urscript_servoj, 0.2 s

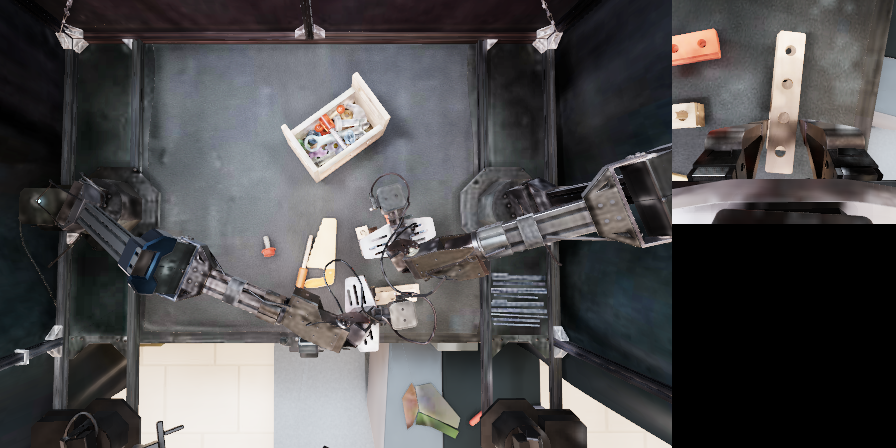R joints 22 -3 38 -22 57 107, -42 -176 66, 31 11 -94, -29 96 1, 42. L joints -23 56 -53 15 67 -38, -214 -150 47, 8 -40 -91, -98 -20 0, 30. Camera -65 -60 817, 4 0 -100, 0 -100 0
servoj([0.3882, -0.0511, 0.6609, -0.3887, 1.0014, 1.8738]) # right
rq_move(82) # right
servoj([-0.4005, 0.9791, -0.9260, 0.2558, 1.1688, -0.6708]) # left
rq_move(132) # left

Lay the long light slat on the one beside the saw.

servoj([0.3795, -0.0532, 0.6592, -0.3898, 0.9985, 1.8777]) # right
rq_move(77) # right
servoj([-0.3921, 0.9695, -0.8847, 0.2642, 1.1297, -0.6874]) # left
rq_move(196) # left
